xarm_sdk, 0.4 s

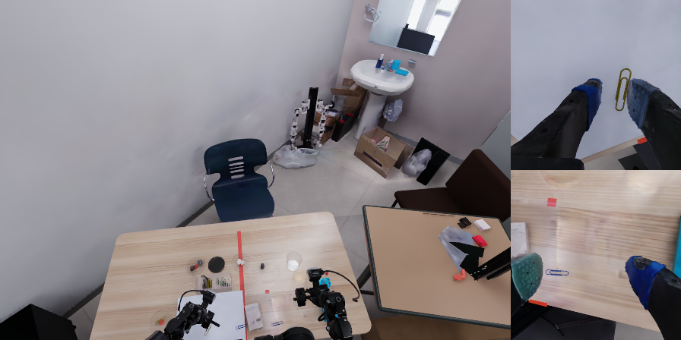R 229 -247 187, 45 29 -84, 13 -96 -26, 60. L 201 161 49, 11 -10 -99, -49 -87 3, 19. Camera -83 -59 1281, 67 -4 -74, -9 -100 -3
right.set_servo_cartesian([229.2, -246.6, 186.7, -162.7, -28.1, -0.5])
right.set_gripper_position(537)
left.set_servo_cartesian([201.3, 160.7, 48.9, 178.0, -8.1, -29.0])
left.set_gripper_position(170)

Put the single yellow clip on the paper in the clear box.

right.set_servo_cartesian([229.3, -246.5, 186.7, -162.7, -28.1, -0.5])
right.set_gripper_position(539)
left.set_servo_cartesian([183.1, 161.8, 40.5, 177.8, -7.4, -32.3])
left.set_gripper_position(180)
